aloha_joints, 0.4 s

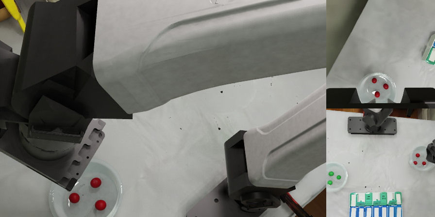R joints 51 72 55 -52 9 26, 156 180 116, 34 16 -93, 40 -92 -2, 21. Camera -21 186 558, 34 -29 -89, -64 -76 0
[0.888, 1.265, 0.954, -0.910, 0.156, 0.448, 0.29]

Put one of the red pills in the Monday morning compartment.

[0.885, 1.433, 0.984, -1.015, 0.064, 0.644, 0.37]
